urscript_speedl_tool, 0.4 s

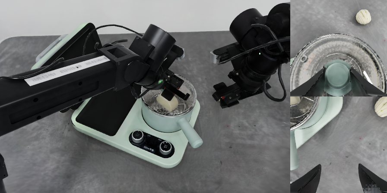R 217 439 336, -6 99 12, 89 0 45, 50. L 66 450 400, 44 77 46, 72 1 -70, 30. Camera 629, 0 78 63, 100 0 0

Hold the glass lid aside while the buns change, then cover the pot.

speedl(in_tool([0.000, 0.000, 0.000, 0.00, 0.00, 0.00]), a=5) # right
rq_move(115) # right
speedl(in_tool([0.053, 0.001, -0.059, 0.00, 0.00, -0.01]), a=5) # left
rq_move(205) # left
